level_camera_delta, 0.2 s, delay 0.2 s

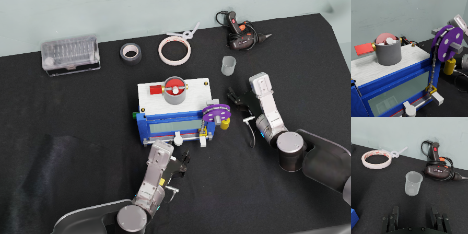R 180 1064 574, -34 35 87, 92 -8 39, 56. L -4 1028 379, 38 37 85, 91 0 -41, 36. Camera 1110, 0 91 41, 100 0 0

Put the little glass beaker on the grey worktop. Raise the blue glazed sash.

R492505516498506506499 L500500500500500500501
